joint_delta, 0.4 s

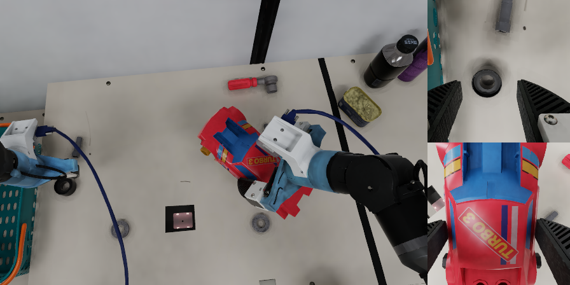R joints 9 77 -61 27 53 -50, 315 -146 171, 37 43 -82, 74 -68 -2, 95. L joints -1 99 -73 1 60 -1, 360 296 75, 14 2 -99, 3 -100 -2, 58. Camera 169 -44 723, 33 -3 -94, -11 -99 -1

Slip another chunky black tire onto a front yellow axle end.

R503503498495493508459 L519550473490554510501
